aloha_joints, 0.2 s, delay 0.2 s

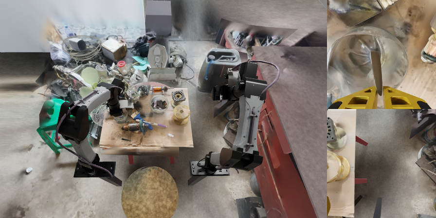R joints -13 76 99 -84 -6 -11, 273 -350 322, 48 1 -88, 1 -100 -1, 94. L joints -18 103 74 -61 0 56, 307 208 79, 1 0 -100, -97 -26 -1, 4. Camera -184 -35 988, 50 -3 -87, -1 -100 2
[-0.323, 1.796, 1.287, -1.060, 0.004, 0.986, 0.04, -0.219, 1.333, 1.720, -1.469, -0.112, -0.194, 1.00]

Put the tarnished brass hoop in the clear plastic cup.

[-0.330, 1.839, 1.261, -1.015, 0.002, 0.980, 0.00, -0.219, 1.333, 1.720, -1.469, -0.112, -0.194, 1.00]
